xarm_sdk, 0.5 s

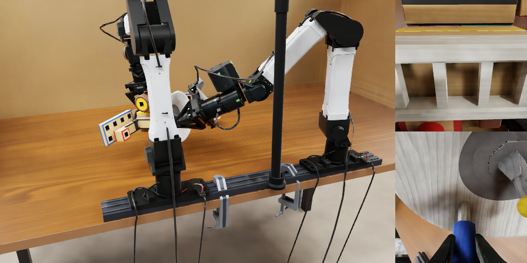R 173 171 137, 41 78 -47, 38 -61 -69, 17. L 286 231 150, -15 -15 -98, -73 -65 21, 63. Camera -722 420 517, 87 -30 -40, -33 -95 -1
right.set_servo_cartesian([173.4, 171.4, 137.0, -124.0, -33.3, -7.5])
right.set_gripper_position(148)
left.set_servo_cartesian([285.6, 230.5, 149.9, 167.8, -0.5, -48.2])
left.set_gripper_position(562)

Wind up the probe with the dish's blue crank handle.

right.set_servo_cartesian([165.8, 152.9, 154.1, -123.8, -34.1, -7.7])
right.set_gripper_position(355)
left.set_servo_cartesian([289.0, 231.4, 144.4, 168.1, -0.4, -48.0])
left.set_gripper_position(203)
